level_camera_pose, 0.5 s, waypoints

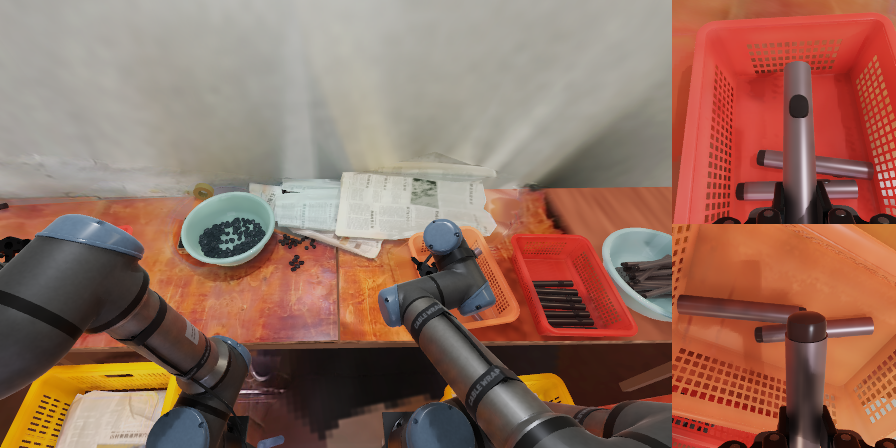R 352 803 513, 45 84 31, -57 0 82, 23. L -776 823 484, -8 86 51, 99 0 16, 23. Camera 964, 0 77 64, 100 0 0
R588701378545584531443500582023 L306706371492586551599500516023

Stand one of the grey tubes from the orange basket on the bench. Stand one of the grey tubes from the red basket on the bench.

R588700378544584531443500582000 L342700379519584552581457540000
